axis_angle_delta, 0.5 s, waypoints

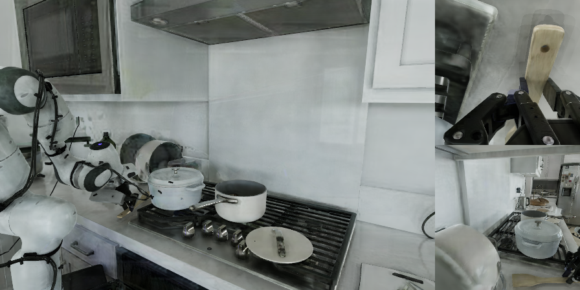R 319 283 27, 32 32 -89, -70 72 0, 24. Camera 72 -816 489, 53 83 -17, 84 -54 0

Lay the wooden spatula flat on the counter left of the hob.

position: -0.2 -0.2 -0.2; rotation: 0.77 -0.54 0.35 0.3; gripper: 0.4
